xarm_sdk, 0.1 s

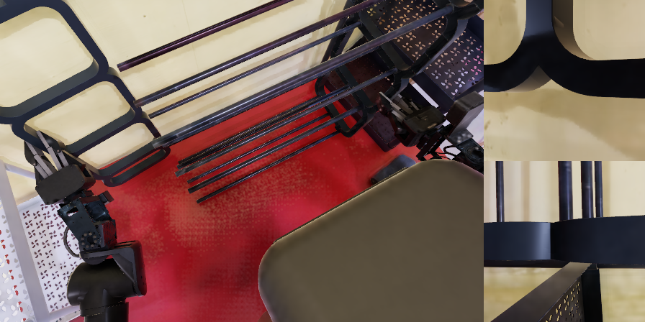R 293 -379 257, 97 1 -26, 0 -100 -4, 23. L 500 325 335, 96 11 26, -11 99 0, 19. Camera 156 67 848, 25 -13 -96, -46 -89 0
right.set_servo_cartesian([293.3, -378.6, 256.7, -171.3, -74.9, -8.6])
right.set_gripper_position(182)
left.set_servo_cartesian([500.3, 324.6, 335.0, 0.8, 75.0, 7.3])
left.set_gripper_position(149)

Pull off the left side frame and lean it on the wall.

right.set_servo_cartesian([293.6, -378.7, 256.4, -171.3, -74.9, -8.6])
right.set_gripper_position(0)
left.set_servo_cartesian([512.1, 317.6, 324.7, 0.6, 75.0, 4.6])
left.set_gripper_position(0)
